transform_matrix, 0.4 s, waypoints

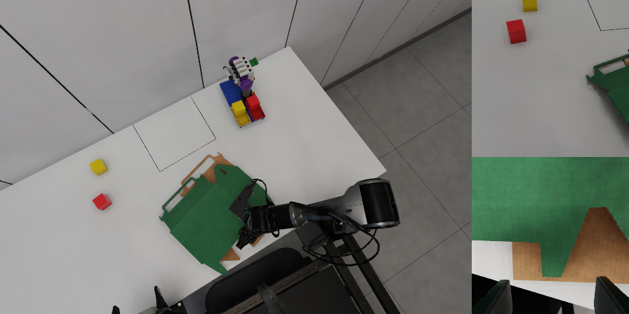R 117 -66 106, 2 3 -100, 34 -94 -2, 50. L 102 291 247, 84 -7 -54, -10 -99 -3, 100. Camera 79 19 1038, 27 -16 -95, -51 -86 0
right matrix: 0.939 0.343 0.021 0.117 0.342 -0.939 0.032 -0.066 0.031 -0.023 -0.999 0.106; gripper: 0.050
left matrix: 0.533 -0.100 0.840 0.102 -0.075 -0.995 -0.071 0.291 0.843 -0.025 -0.538 0.247; gripper: 0.100

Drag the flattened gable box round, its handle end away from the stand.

right matrix: 0.939 0.344 0.012 0.114 0.344 -0.939 0.007 -0.072 0.014 -0.002 -1.000 0.104
left matrix: 0.533 -0.100 0.840 0.102 -0.075 -0.995 -0.071 0.291 0.843 -0.025 -0.537 0.247
